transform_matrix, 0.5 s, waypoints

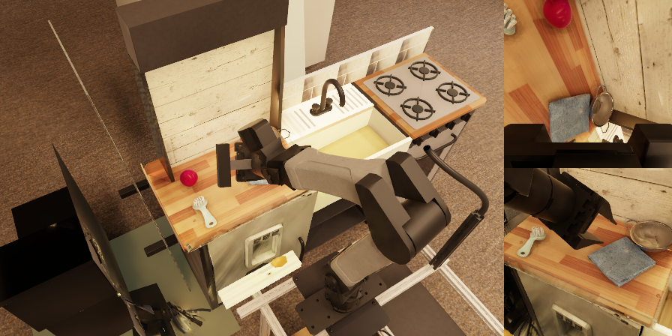R 349 -23 102, 71 -12 -69, 63 -32 70, 37. Camera -165 321 860, 53 -31 -79, -50 -86 0
matrix: 0.311 0.633 0.709 0.349 0.938 -0.324 -0.123 -0.023 0.152 0.703 -0.695 0.102; gripper: 0.037

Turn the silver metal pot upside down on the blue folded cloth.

matrix: 0.338 0.822 0.459 0.395 0.941 -0.295 -0.166 -0.059 -0.002 0.488 -0.873 0.081; gripper: 0.023
